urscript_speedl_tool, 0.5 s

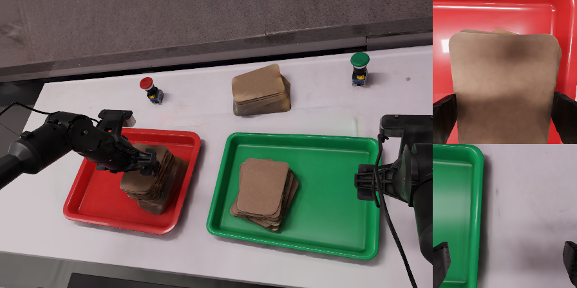R 124 586 232, 7 93 35, 98 0 -19, 99. L -383 620 357, 4 99 16, 97 0 -24, 84. Camera 716, -27 82 51, 95 31 0

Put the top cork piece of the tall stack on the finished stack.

speedl(in_tool([0.000, 0.000, 0.000, 0.00, 0.00, 0.00]), a=5) # right
rq_move(0) # right
speedl(in_tool([0.007, 0.000, -0.041, -0.01, 0.00, -0.01]), a=5) # left
rq_move(58) # left
